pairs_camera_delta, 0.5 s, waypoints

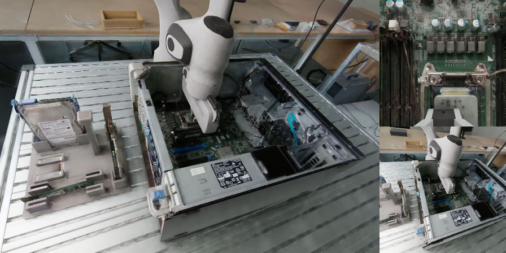R 16 -29 616, -16 65 74, -32 -74 59, 0. Camera 478, 16 -66 -74

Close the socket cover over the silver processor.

position x=+29 y=-17 z=-28 rotation rx=+0.0 ry=+0.1 rz=+0.1
